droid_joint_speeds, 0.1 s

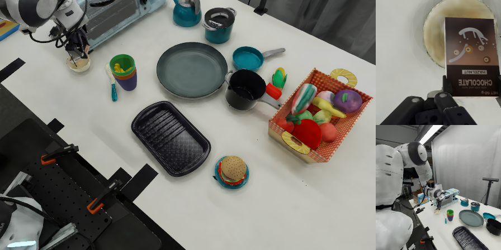R joints 36 21 -4 -132 11 159 75, 465 297 87, 5 10 -99, 79 60 10, 44. Camera 233 -360 691, 35 30 -89, 64 -77 -1

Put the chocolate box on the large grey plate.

[-0.01, -0.01, 0.01, -0.01, 0.02, 0.02, -0.01, 0.49]
